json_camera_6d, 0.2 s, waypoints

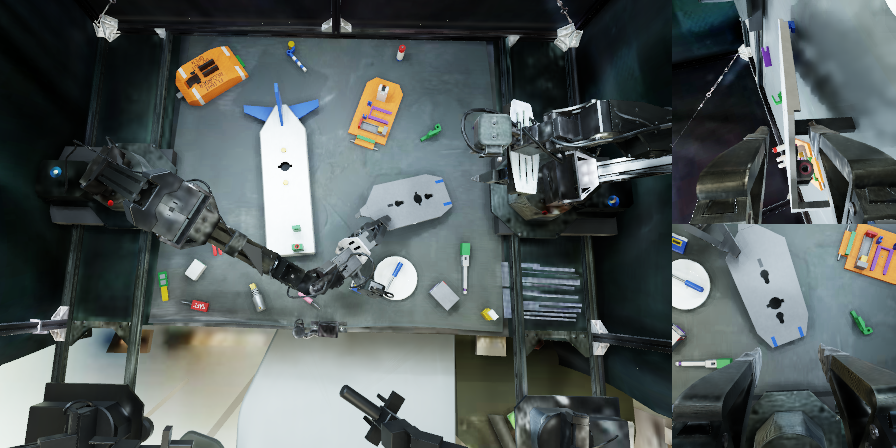R 255 -108 740, -47 14 87, 3 -98 17, 45. L 103 -5 903, 73 -56 39, -29 25 92, 30. Camera 963, 0 -18 -98
{"right": {"position": [0.255, -0.108, 0.740], "rotation": [-0.881, -0.109, -0.461, 0.030, -0.984, 0.174], "gripper": 0.045}, "left": {"position": [0.103, -0.005, 0.903], "rotation": [0.614, 0.789, -0.023, -0.292, 0.254, 0.922], "gripper": 0.030}}

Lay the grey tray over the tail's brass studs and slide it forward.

{"right": {"position": [0.255, -0.108, 0.740], "rotation": [-0.881, -0.109, -0.460, 0.031, -0.984, 0.174], "gripper": 0.044}, "left": {"position": [0.103, -0.005, 0.903], "rotation": [0.614, 0.789, -0.023, -0.292, 0.254, 0.922], "gripper": 0.026}}
